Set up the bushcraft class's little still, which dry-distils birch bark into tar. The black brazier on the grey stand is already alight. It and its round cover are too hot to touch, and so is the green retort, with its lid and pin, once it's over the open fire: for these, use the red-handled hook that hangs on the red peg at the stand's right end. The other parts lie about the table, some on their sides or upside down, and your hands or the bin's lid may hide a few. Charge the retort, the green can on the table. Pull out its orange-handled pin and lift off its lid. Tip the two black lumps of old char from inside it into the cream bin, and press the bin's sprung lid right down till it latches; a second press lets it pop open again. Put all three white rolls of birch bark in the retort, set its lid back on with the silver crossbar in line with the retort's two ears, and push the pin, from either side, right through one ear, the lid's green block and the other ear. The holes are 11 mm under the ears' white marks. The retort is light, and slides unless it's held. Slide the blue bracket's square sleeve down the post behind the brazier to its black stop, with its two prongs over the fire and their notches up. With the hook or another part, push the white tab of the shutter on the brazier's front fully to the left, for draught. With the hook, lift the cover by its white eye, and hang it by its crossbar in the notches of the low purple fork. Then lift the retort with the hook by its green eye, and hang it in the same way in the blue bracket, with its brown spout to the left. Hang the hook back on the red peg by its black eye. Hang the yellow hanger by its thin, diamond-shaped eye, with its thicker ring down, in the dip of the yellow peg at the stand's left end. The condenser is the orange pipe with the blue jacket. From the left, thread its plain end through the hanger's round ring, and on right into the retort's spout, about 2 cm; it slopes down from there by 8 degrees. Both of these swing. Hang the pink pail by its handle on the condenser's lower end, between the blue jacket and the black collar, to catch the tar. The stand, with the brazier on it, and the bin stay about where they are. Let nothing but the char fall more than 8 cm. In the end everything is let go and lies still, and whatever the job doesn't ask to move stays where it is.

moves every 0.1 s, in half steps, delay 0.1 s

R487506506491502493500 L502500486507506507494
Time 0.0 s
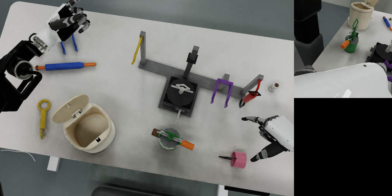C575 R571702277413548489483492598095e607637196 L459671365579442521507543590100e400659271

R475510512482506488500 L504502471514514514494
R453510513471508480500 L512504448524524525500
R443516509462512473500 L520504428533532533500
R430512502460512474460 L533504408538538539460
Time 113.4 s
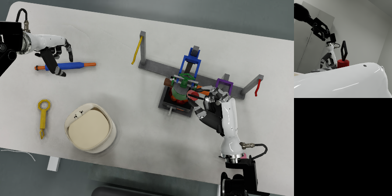C575 R532665296415468541551469580021e581693187 L442695327538583458527533590050e392618266

R587564461475500498490 L464558461523548507500
R594574466475500498490 L461562457525554506500
R600588481473502498490 L459562454527556506489
R598588492477502497490 L459560456527556506489
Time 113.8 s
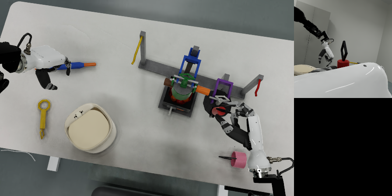C575 R551679290415475546551483584021e588683176 L434708319517592466560517578050e386622261

R596588508481502497490e527472506 L459558454525556506500
R592586519484500498490e524486527 L457558454527556508500
R578576535490500498490 L452556450527556508500
R565568545494502499490 L448554447527556506500
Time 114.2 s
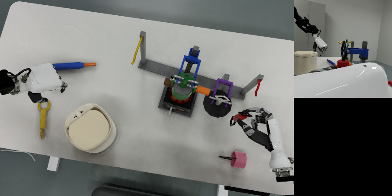C575 R571700294415483550551494586021e591680179 L424721309499599487590506542045e380625256

R543546542 L443544444523548507500
R528528536 L443534440521542507500
R511510521 L460516449514526502500
R501498510 L473506455504510501500
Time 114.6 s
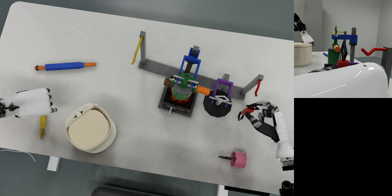C575 R576706299415483550552494585021e591683185 L415726299494600501598506519045e377627252

R498496502 L489500477
L497498492e492506487
Le495506493
hold
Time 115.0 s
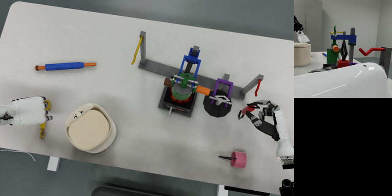C575 R576706299415483550552494585021e591684186 L413726296494600502598506517045e375627248

hold
hold
hold
hold
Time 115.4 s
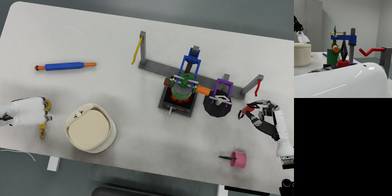C575 R576706299415483550552494585021e591684187 L413726296493600501598506517045e374627248

hold
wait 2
R504500516
R511500531
R512498541
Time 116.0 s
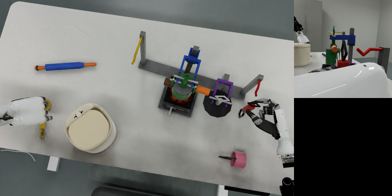C575 R577706303415483550552494585021e591684190 L413726296494600501598506517045e374627248

R513496545498500500490
R507502535
R504506524
R499516510
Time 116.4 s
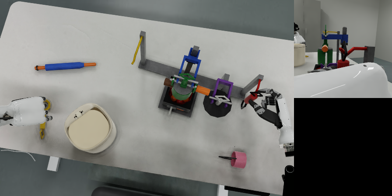C575 R579707309415483550552495585021e591686195 L413726296493600501598506517045e374627248

R499518504
R498514500500500502528
R500504500500500502528
R500502500500500500514
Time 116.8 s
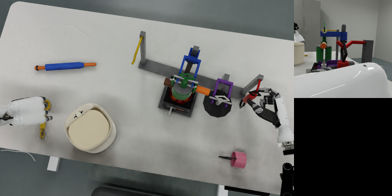C575 R579709309415482550552495585034e591687197 L413726296493600501598506517045e374627248

R500502500500500500505
hold
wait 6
R515502492 L500516500
R530506483 L498532500
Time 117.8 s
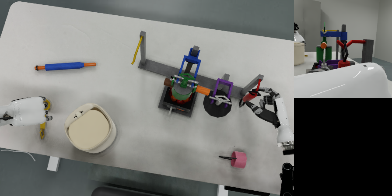C575 R579709309415482550551495586035e591686197 L413727296494600502598506518045e375628249

R549508475 L498538498
R558510467 L498538498500502500500
R538470470494492499500 L500534500
R515430476490480499500 L500530498e501528506
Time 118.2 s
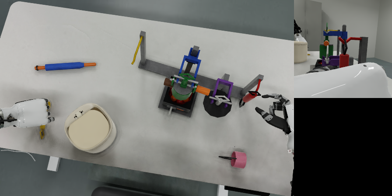C575 R588709303414482548549498587035e594682196 L413735296494600502598506517045e376631252

R505406477491478497500 L500516498500502500460e495520495
R505406477491484497500 L498506498500500500460
R503428479495490497500 L498502500500498500490
R502452484497494496500 L498500500500500500490
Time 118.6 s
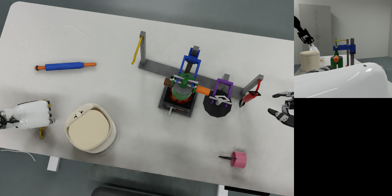C575 R588689299409484538538501592036e600672192 L413737296494600502598506516015e376634252

R501478490 L498500500500500500490
R501494496
L498488500
L500476500
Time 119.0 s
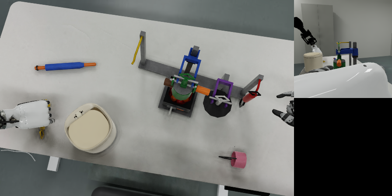C575 R588688298408485537537502593036e601670191 L412736296493600502598506516015e376633251

L503460504
L503450504e483484466
L503454506e485488468
L501464504
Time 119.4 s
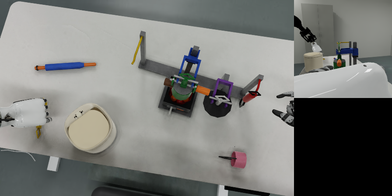C575 R588688298408485537537502593036e601670191 L412727296493600502598506516015e373630247

L502482502
L503492504
L502496502
L502496502
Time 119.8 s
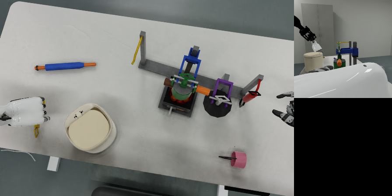C575 R588688298408485537537502593036e601670191 L412726296494600502598506517015e373629246

L504498501
L502498502
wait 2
L515496516502498498490
L527494532503494495490
L551488555505488491490
L569484569504486487490
L590478574504484483490
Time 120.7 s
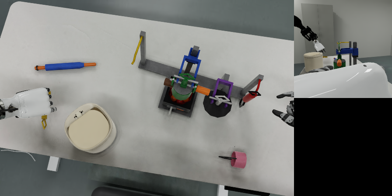C575 R588688298408485537537502593036e601670191 L422723306500600504597499525015e375631251

L598474572503480479490
L607470565498478476490
L609470557494476475490
L614464548489474469490
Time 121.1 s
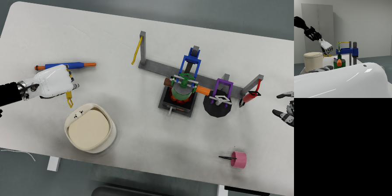C575 R588688298408485537537502593036e601670191 L443717321516599505589483542015e381635259

L615462540485472466490e529528534
L614460530476468461490e529530530
L612460518465466457490
L596462504457470458490
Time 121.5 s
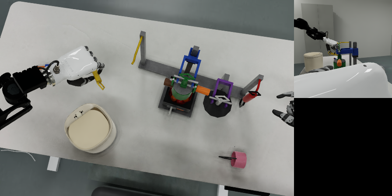C575 R588688298408485537537502593036e601670191 L467708328544590495568470566015e387640266

L582464496453472456490
L563470491451474457490
L554474484449478457490
L539480480445482458490
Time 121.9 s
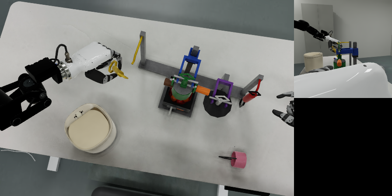C575 R588688298408485537537502593036e601670191 L483699326576560475542483589015e391645268

L531482477445486458490
L521486479449488459490
L519490479454492460490
L512498484465494471490
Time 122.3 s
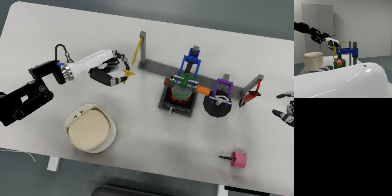C575 R588688298408485537537502593036e601670191 L488695322590527467534503594015e391650268

L506500487477496479490
L503500491488500490490
L500504498
hold
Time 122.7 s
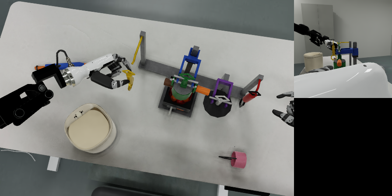C575 R588688298408485537537502593036e601670191 L489695320593515465533510594015e392654267

hold
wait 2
L506500511502500500490
L510500525504500501490
L515500532
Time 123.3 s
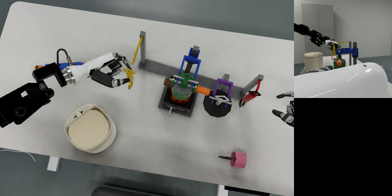C575 R588688298408485537537502593036e601670191 L489695323593516466533509594015e393654268

L515498536
L513504530
L509506523
L506514511
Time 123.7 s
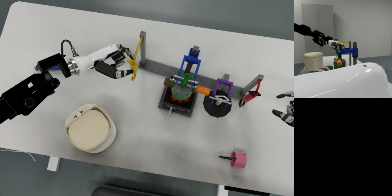C575 R588688298408485537537502593036e601670191 L492696329593516466533509594015e398656271

L503518504
L500516500500500500528
L500508498500500500528
L500504498500500502515
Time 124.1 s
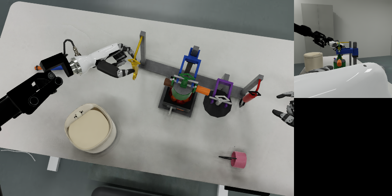C575 R588688298408485537537502593036e601670191 L492698330593516466533508594029e400657272

L498504500500500502505
hold
hold
hold
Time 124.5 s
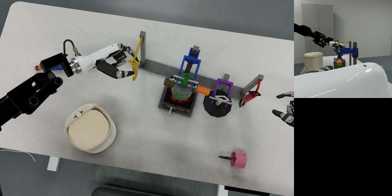C575 R588688298408485537537502593036e602669190 L492698330593516466533508594031e400657272

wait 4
R503506481497500490500 L483496507
R507512463493500483500 L466494513
R507538438488500471537 L447492524
R503560423485498464537 L439492525
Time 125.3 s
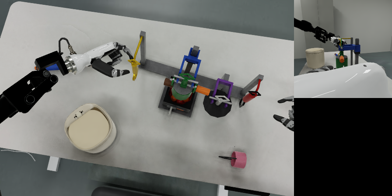C575 R589690292407497537537500593056e602665185 L486698331592516465534508594031e398656271

R496586416484496462517 L423512524506504511500
R492600416484494462500 L412530519511508523500
R486604421485490466500 L398540521514504528514
R483602426489488465500 L392542520517502532514
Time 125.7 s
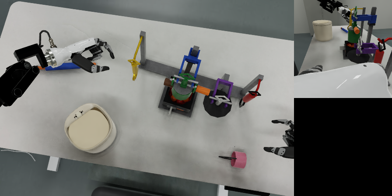C575 R588709275409528531532499595071e601658176 L468703335587531463537507593037e396653270

R482594434491488469500 L388544521517498536508
R479586440492486473500 L388542521518494538500
R484562458495488479500 L388544521516486542500
R488542471498492484500 L388544519516482542500
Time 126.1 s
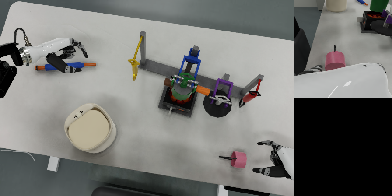C575 R584726263415548521523498597071e600657172 L444713339575560472531505595042e391649267

R494522485499496492500 L389542514515478544500
R495506495 L389544514511472547500
L401540513509472545500
L409534513508472543500
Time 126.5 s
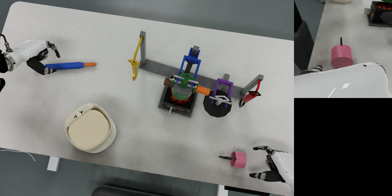C575 R584729262416552519521498598071e600657172 L421723343553584491511504599042e384644263

L434526508507478531500
L456518504503484522500
L480510503501492510500
hold
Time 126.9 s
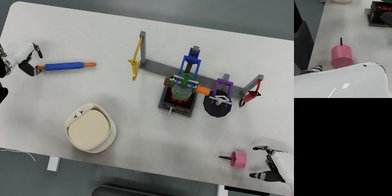C575 R584729262416552519521498598071e600657172 L410727345538592500498501600042e383643262

hold
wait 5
L506514499
L512530498
L514536496
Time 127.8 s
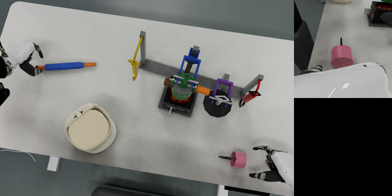C575 R584729262416552519521498598071e600657172 L412730345539592500498501600042e385645263

L512536496
L510532499
L510530499
L506516499498500500462
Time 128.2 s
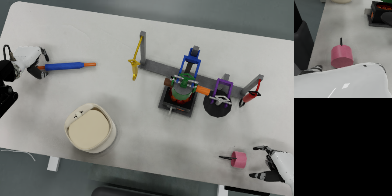C575 R584729262416552519521498598071e600657172 L414736345539592500498501600033e386648264

L502506498498500500462
L498500500500498502488
L498500500500500502492
L498500500500500500491
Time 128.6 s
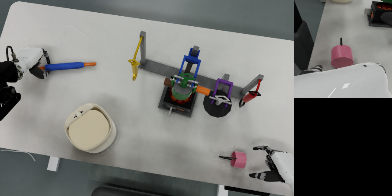C575 R584729262416552519521498598071e600657172 L414737344538592500497501600022e387649264

L498500500500500500491
L500488500
L500476498
L498460500
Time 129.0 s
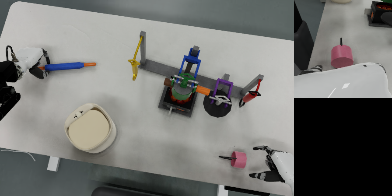C575 R584729262416552519521498598071e600657172 L414735344538592500498501600022e386647264

L498450502
L499454504
L501462504
L500480502
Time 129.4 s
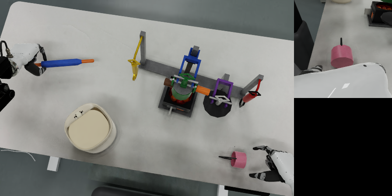C575 R584729262416552519521498598071e600657172 L414727344538592499498502600022e384643263

L500492502
hold
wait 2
L520494499504506497490
L542490498507512495490
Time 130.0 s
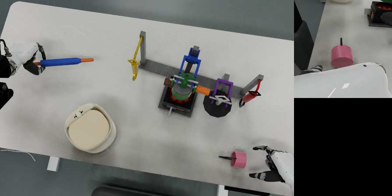C575 R584729262416552519521498598071e600657172 L415725344539592500499500600022e384642262

L574484497513524490490
L596480496516530487490
L606480492518532487490
L606478492518532487490
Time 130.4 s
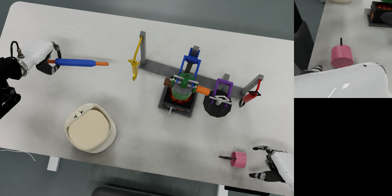C575 R584729262416552519521498598071e600657172 L433721344546589503518488598022e385643263

L584484494513524490490
L560490495509518493490
L530496498506510497490
L508500499
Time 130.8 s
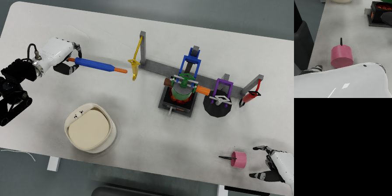C575 R584729262416552519521498598071e600657172 L446718343551586502530480593022e387645265

hold
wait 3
L510500499
L520498497
L531496493500502498490
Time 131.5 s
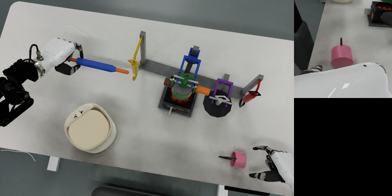C575 R584729262416552519521498598071e600657172 L449718342551586502530480593022e387645266

L535494493
L539494490
L541492490
L543492490
